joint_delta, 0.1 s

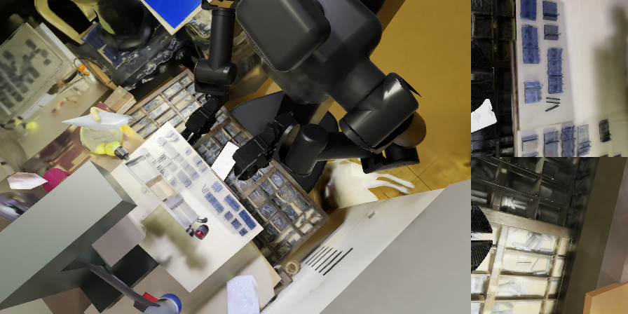R joints 20 -26 36 -95 -24 16 -35, 272 -173 -197, 66 -4 -75, 14 -98 17, 7. L joints 26 20 -28 -147 62 58 76, 233 82 40, 54 -1 -84, -2 -100 -1, 7. Camera 385 219 1176, -15 -16 -98, -74 67 1

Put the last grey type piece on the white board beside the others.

R500500500500500500500499 L515506495497486488493499
